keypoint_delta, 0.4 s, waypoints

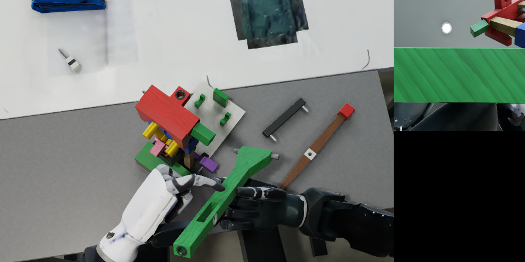R 47 771 133, -37 -92 -14, -91 33 23, 22, tips 19 94 172, 21 135 189, 2 93 123, -16 98 125, -34 101 121. L 32 740 111, 99 6 9, -3 -64 76, 29, tips 11 90 170, 14 139 181, 20 94 118, 37 92 111, 53 94 119. Camera 1018, 0 96 27, 100 0 0

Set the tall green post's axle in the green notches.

R500500500480507505520493495i500499500r500500500 L501500501500502496500495504t500499500i500500500
